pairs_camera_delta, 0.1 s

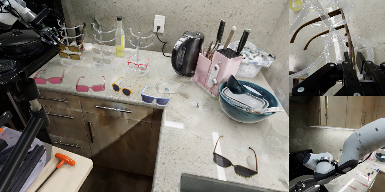R -522 -320 1140, 66 58 48, -33 79 -52, 18. Camera 613, 5 -78 -63

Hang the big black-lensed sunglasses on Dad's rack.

position x=-20 y=-8 z=-23 rotation rx=-0.1 ry=+0.2 rz=+0.1 grip=+1
